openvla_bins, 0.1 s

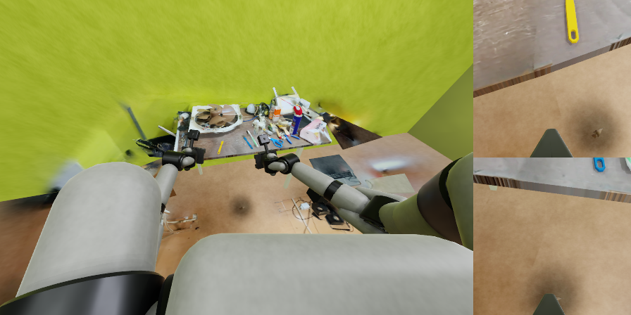R 108 -1 776, -27 -11 96, 94 -23 23, 0. L -177 -21 772, 17 -12 98, 98 15 -15, 0. Base. Camera 702, 0 -69 -72

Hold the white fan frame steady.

128 128 128 128 128 128 0 128 128 128 128 128 128 0 132 129 128
